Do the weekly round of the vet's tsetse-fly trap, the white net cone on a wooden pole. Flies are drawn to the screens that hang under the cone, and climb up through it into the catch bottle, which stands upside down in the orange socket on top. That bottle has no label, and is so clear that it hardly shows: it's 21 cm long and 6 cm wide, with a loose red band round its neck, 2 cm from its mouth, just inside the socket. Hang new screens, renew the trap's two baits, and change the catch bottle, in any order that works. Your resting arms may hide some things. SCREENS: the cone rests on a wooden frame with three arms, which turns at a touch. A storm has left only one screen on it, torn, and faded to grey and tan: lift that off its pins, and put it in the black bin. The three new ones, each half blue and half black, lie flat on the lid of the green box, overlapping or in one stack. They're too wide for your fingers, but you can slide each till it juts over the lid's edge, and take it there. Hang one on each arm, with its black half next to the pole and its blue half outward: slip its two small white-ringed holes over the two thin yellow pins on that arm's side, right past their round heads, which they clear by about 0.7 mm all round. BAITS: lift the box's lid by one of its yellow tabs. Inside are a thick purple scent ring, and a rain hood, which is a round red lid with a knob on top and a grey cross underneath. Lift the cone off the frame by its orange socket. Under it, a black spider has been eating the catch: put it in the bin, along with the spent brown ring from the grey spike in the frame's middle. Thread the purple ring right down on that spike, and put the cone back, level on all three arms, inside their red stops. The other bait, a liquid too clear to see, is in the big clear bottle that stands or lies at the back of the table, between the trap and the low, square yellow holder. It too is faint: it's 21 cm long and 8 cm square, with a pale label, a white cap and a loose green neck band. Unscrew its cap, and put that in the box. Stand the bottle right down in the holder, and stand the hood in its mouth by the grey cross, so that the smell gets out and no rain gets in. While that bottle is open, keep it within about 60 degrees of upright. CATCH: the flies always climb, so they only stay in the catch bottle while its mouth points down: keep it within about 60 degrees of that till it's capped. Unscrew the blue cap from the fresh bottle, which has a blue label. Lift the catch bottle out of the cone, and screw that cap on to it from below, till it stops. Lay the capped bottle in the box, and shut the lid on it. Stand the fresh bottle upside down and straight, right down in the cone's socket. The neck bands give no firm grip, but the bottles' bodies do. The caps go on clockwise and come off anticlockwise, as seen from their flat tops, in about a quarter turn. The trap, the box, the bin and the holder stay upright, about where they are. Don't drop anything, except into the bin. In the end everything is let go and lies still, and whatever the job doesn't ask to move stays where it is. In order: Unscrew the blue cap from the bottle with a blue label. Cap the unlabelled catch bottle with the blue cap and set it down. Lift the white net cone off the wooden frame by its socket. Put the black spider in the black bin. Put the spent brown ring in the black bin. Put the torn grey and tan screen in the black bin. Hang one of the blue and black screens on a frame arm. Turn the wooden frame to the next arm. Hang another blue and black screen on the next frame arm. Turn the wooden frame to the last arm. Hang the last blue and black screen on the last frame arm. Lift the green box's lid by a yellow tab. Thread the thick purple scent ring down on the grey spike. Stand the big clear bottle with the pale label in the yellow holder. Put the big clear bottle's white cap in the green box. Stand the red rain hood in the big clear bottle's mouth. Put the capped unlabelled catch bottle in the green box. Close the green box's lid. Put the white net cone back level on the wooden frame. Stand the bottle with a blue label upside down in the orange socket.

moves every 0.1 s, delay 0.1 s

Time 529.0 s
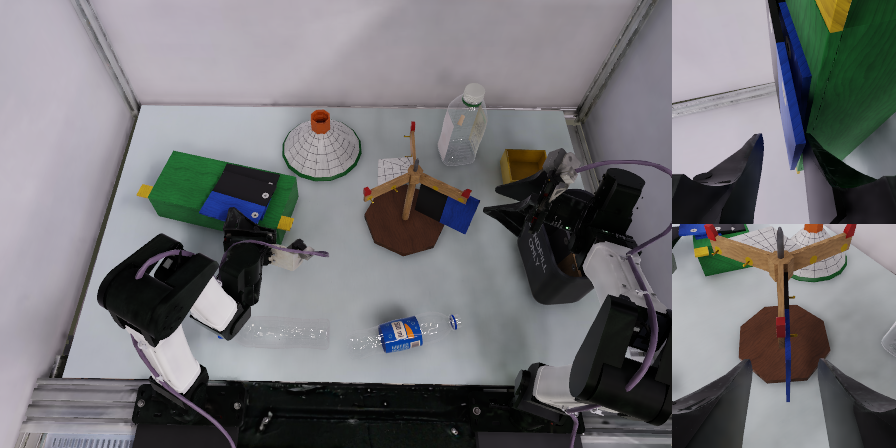C559 R568690378415506553553500585051 L447722387502518598492598482026

L501497501
L501497501501500500475
L501497501501500500475
L501497501501500500486
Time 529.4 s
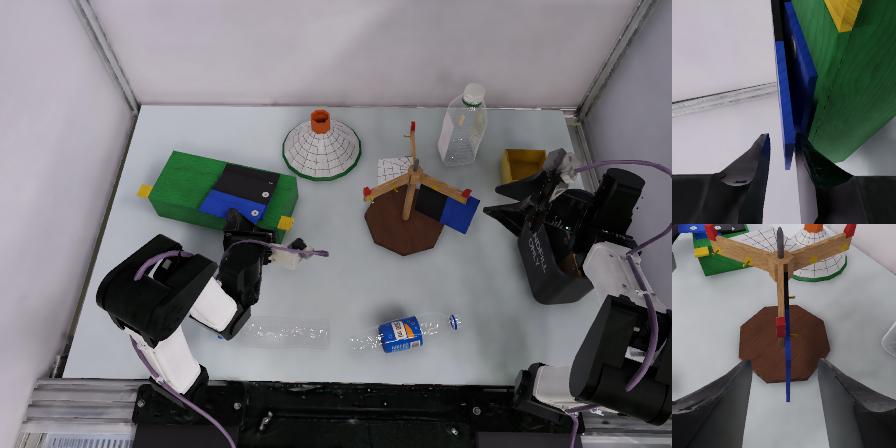C559 R568690378415506553553500585051 L448721388502517599492598484010

hold
L500502500
L500502500
L501502500
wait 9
R491499509
R481499517502500499500
